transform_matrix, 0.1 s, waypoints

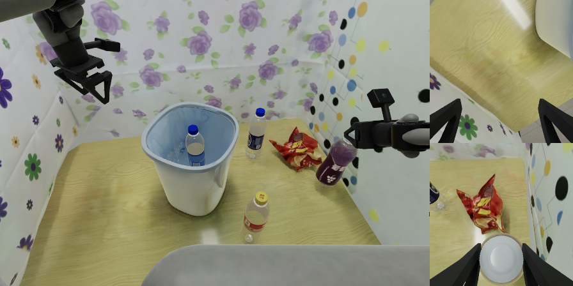R 501 -335 272, 73 8 -68, 12 -99 0, 40. L 520 364 386, 4 -2 -100, -51 -86 0, 76. Base. Camera 63 61 686, 70 0 -72, 0 -100 0
right matrix: 0.675 0.117 0.729 0.501 0.083 -0.993 0.082 -0.335 0.733 0.005 -0.680 0.272; gripper: 0.040
left matrix: 0.859 -0.511 0.040 0.520 -0.511 -0.860 -0.025 0.364 0.047 0.001 -0.999 0.386; gripper: 0.076
base: 0.000 0.000 0.000

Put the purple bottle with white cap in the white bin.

right matrix: 0.681 0.106 0.725 0.501 0.077 -0.994 0.074 -0.325 0.728 0.005 -0.685 0.307; gripper: 0.000
left matrix: 0.862 -0.505 0.035 0.519 -0.505 -0.863 -0.017 0.365 0.039 -0.003 -0.999 0.386; gripper: 0.077
